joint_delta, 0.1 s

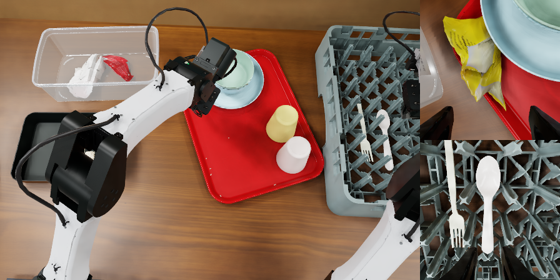R joints -27 129 129 -85 0 -27, 404 -449 158, 6 -2 -100, -1 -100 2, 21. L joints -30 129 105 -45 -24 -2, 476 42 89, 48 17 -86, -33 -87 -36, 59. Camera 27 -31 817, 40 2 -91, 5 -100 0

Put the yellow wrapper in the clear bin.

R500500500500500500499 L506519500517478493501
